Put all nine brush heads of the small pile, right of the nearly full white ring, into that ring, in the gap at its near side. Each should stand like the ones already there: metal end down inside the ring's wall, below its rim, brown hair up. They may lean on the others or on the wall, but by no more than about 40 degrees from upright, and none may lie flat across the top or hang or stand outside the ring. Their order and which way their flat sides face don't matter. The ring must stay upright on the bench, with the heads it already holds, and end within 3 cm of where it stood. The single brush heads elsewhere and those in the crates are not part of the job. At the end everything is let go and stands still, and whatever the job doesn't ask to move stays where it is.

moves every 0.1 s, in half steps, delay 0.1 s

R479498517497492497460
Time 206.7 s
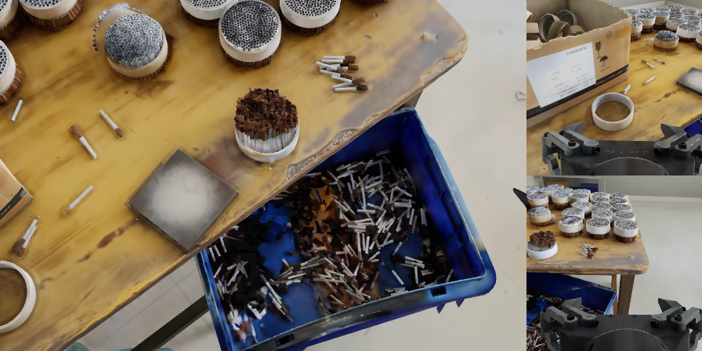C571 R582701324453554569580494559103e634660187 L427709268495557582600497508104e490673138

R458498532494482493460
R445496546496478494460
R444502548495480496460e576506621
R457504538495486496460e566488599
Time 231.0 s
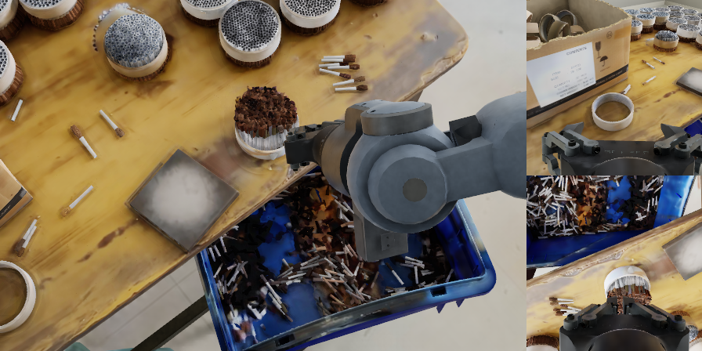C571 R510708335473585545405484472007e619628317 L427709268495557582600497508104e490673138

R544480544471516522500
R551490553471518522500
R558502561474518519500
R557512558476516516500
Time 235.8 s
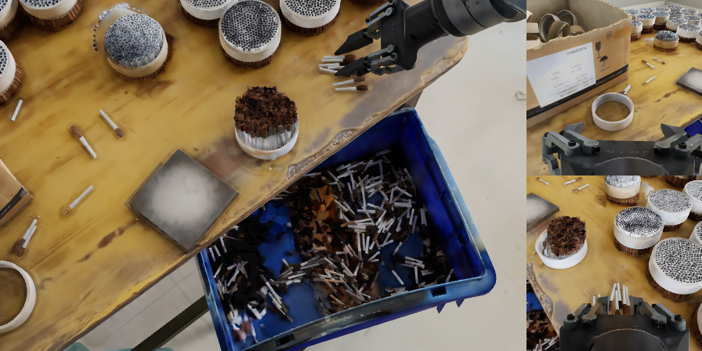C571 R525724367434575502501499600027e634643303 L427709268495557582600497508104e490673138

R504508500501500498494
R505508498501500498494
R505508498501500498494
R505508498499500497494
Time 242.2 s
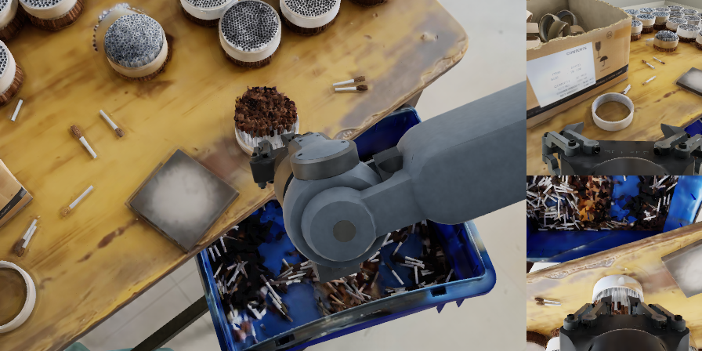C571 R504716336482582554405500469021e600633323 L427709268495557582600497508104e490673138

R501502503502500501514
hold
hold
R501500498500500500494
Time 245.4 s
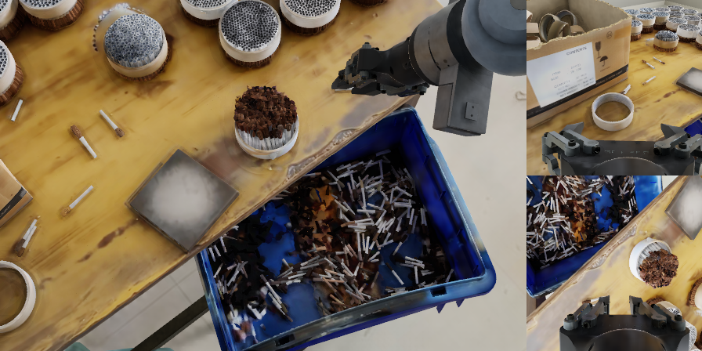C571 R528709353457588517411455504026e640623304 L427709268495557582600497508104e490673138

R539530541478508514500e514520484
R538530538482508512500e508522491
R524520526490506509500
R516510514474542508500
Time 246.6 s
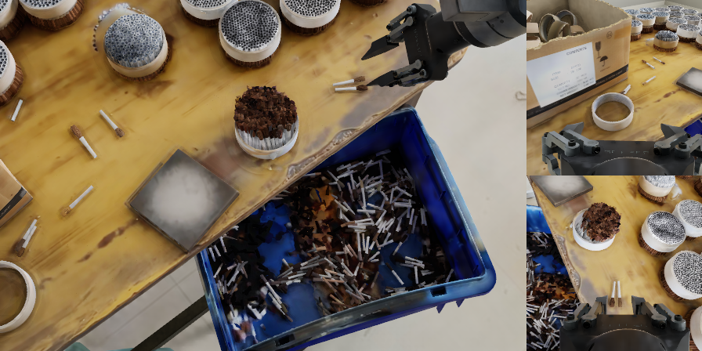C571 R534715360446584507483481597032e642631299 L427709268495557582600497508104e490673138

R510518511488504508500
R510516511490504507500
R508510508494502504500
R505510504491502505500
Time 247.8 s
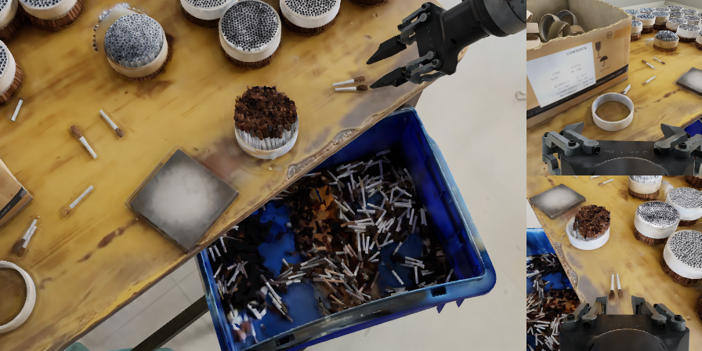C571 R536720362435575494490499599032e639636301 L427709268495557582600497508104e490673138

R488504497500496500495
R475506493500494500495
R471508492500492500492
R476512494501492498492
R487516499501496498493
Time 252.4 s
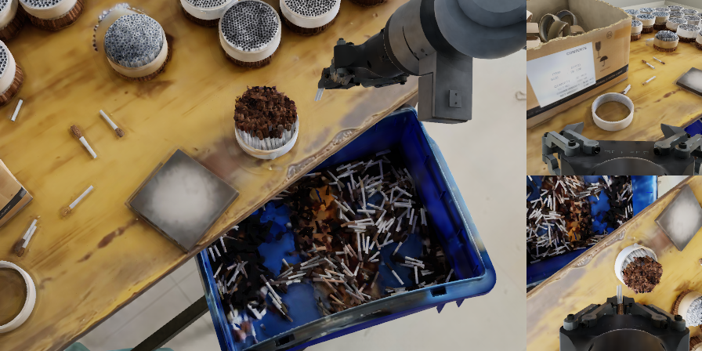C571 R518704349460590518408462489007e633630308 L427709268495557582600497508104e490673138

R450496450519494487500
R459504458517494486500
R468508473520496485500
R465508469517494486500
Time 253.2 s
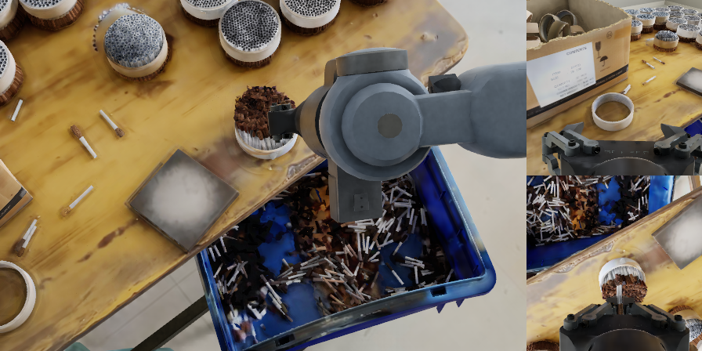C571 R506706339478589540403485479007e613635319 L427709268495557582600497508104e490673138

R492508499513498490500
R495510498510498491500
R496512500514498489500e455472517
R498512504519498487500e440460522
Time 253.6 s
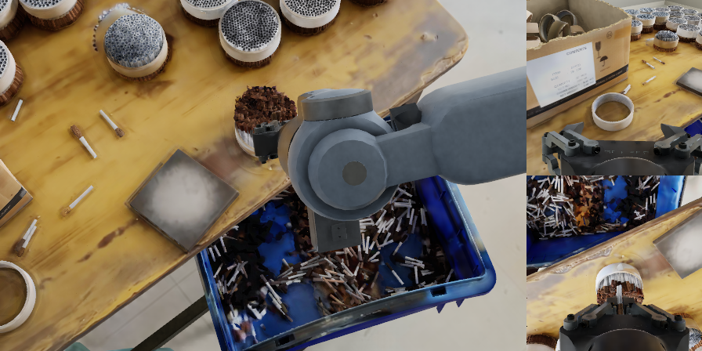C571 R504709337484586548403495477007e602631323 L427709268495557582600497508104e490673138

R499510506522498484500
R500506504514498489500
Re477474507
R502500505e491474505
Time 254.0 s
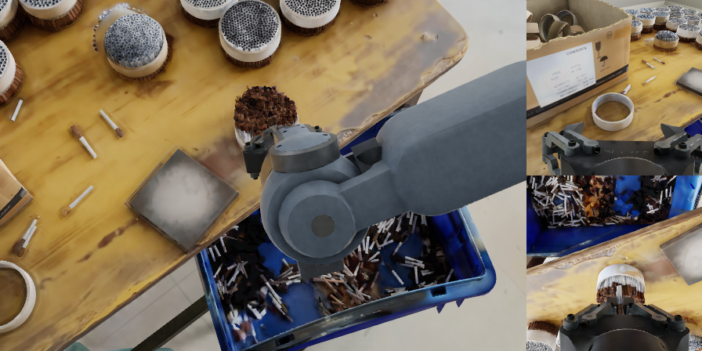C571 R504710337489582556403504475007e594627325 L427709268495557582600497508104e490673138

R500498504
hold
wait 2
R501514498
R501528494
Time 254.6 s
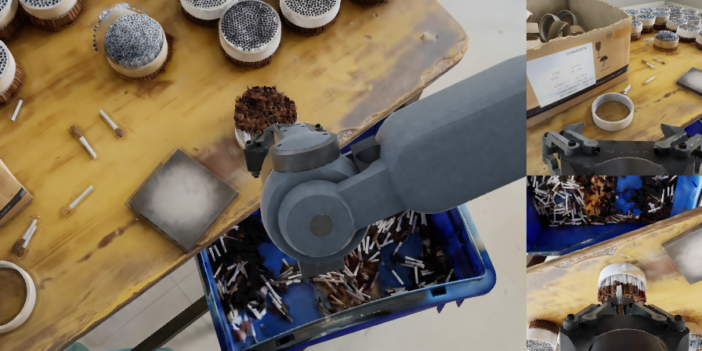C571 R504710338489582557403504475007e593624326 L427709268495557582600497508104e490673138

R502530490e479484504
R501524492e476470505
R501510503
R502508501
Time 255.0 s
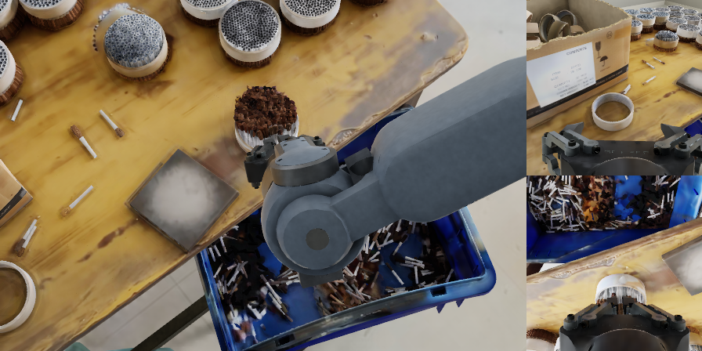C571 R504716336489582556403504475007e589621326 L427709268495557582600497508104e490673138

R502504501500502500514e488480501
Re490480502
R498496504
R499500502500500500493
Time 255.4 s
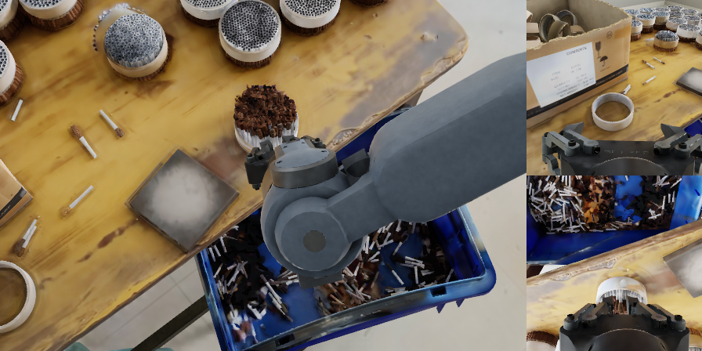C571 R504716336490582556403504476019e588619327 L427709268495557582600497508104e490673138

R500500500500500500492
R500500500500500500493
hold
hold
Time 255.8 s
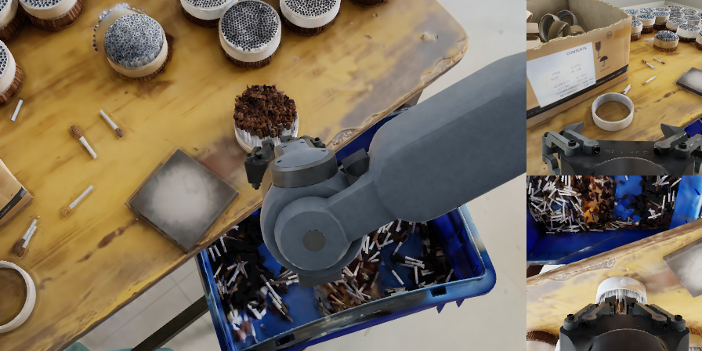C571 R504716336490582556403504476012e588619327 L427709268495557582600497508104e490673138

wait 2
R502492496
R501482492
R503462479e493454501
R506448472e489438500
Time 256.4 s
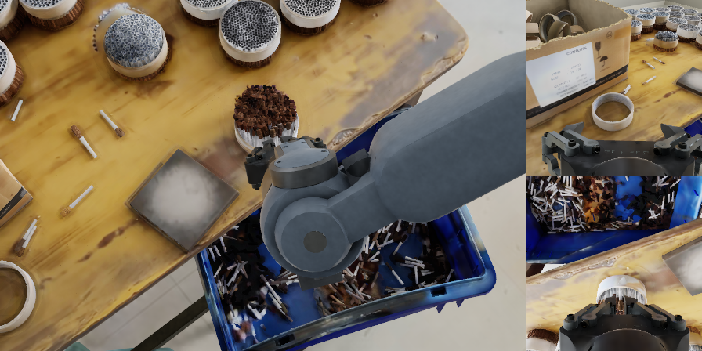C571 R505714335490582556403504477011e588617327 L427709268495557582600497508104e490673138

R522442475
R546450479
R564468489
R561484496e555452485
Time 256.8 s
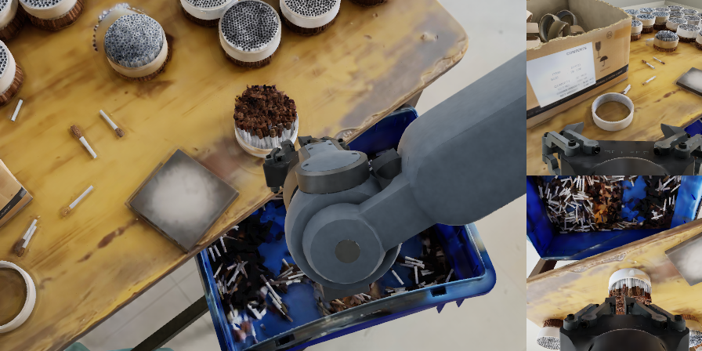C571 R512703331490582557403504476011e593606325 L427709268495557582600497508104e490673138

R553494499e541452485
R543490501
R531494498
R525496498
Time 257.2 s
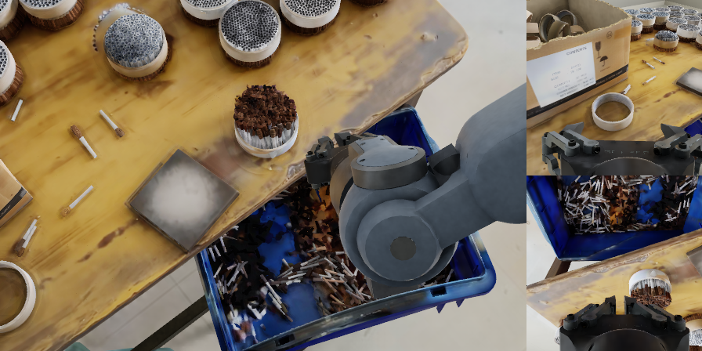C571 R521702332490582557403504476011e601600323 L427709268495557582600497508104e490673138

R521496498e515474491
R519496497e510472491
R515494500
R514496498
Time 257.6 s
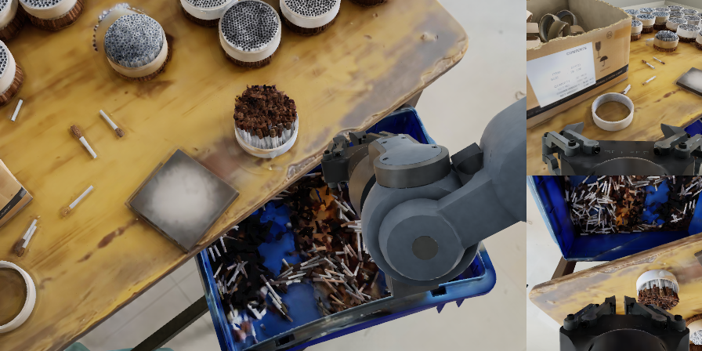C571 R525701332490582557403504476011e604597322 L427709268495557582600497508104e490673138

R513496499
R512498499
R512498499e508480492
R508498497e500478496
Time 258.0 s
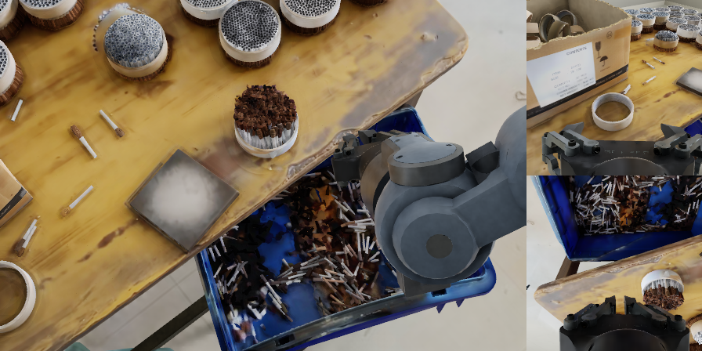C571 R528701332490582556403504476011e607596321 L427709268495557582600497508104e490673138

R503498499
hold
hold
hold
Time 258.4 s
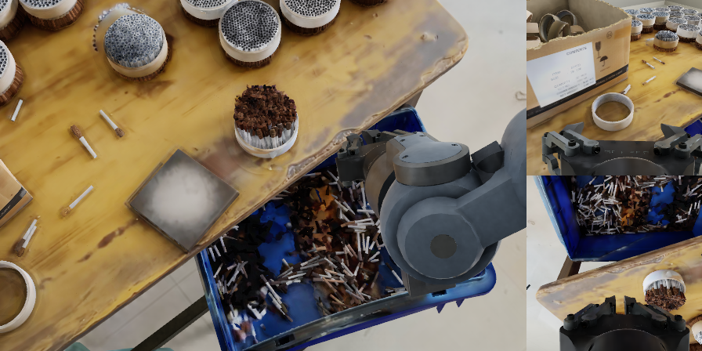C571 R528700332490582557403504476011e607594320 L427709268495557582600497508104e490673138

hold
hold
hold
hold
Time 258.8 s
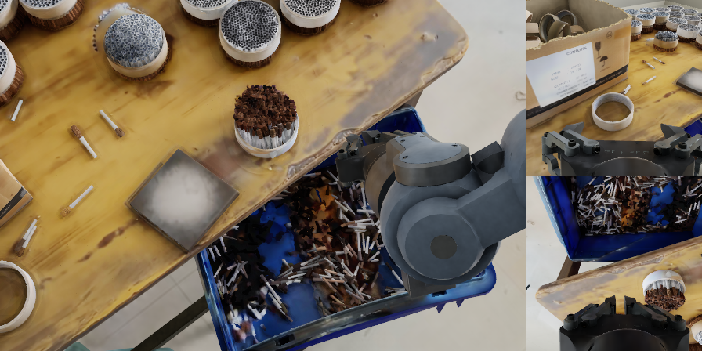C571 R528701332490582556403504476011e607594320 L427709268495557582600497508104e490673138

hold
hold
hold
hold
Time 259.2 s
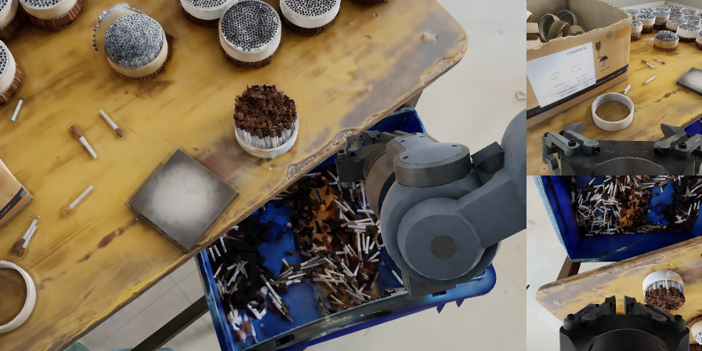C571 R528701331490582556403504476011e607594320 L427709268495557582600497508104e490673138

hold
hold
hold
hold
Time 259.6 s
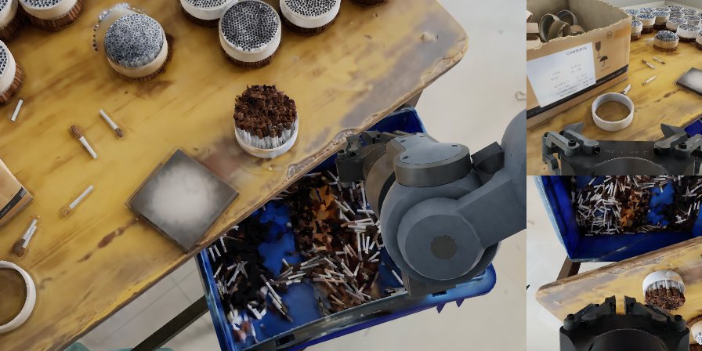C571 R528701331490582556403504476011e607594320 L427709268495557582600497508104e490673138

done
